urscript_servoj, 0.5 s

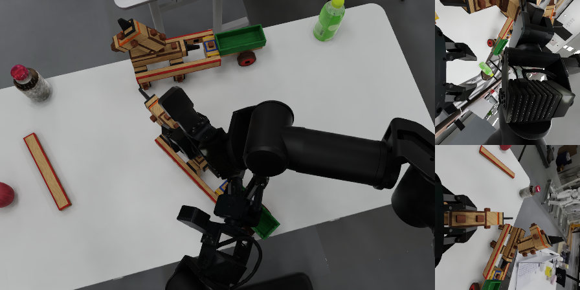R joints -64 -21 81 -87 -93 33 -43, 549 67 188, 61 35 -71, 50 -86 0, 31. L joints -6 25 -62 -106 57 -23 22, 410 -69 220, 85 -52 -2, -36 -62 69, 49. Camera 239 46 1045, 27 -7 -96, -25 -97 0
servoj([-1.1189, -0.3628, 1.4052, -1.5192, -1.6226, 0.5760, -0.7500]) # right
rq_move(180) # right
servoj([-0.1121, 0.4429, -1.0802, -1.8587, 0.9997, -0.4012, 0.3796]) # left
rq_move(139) # left

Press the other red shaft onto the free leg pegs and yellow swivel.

servoj([-1.1099, -0.3559, 1.4161, -1.4974, -1.6240, 0.5823, -0.7421]) # right
rq_move(255) # right
rq_move(137) # left
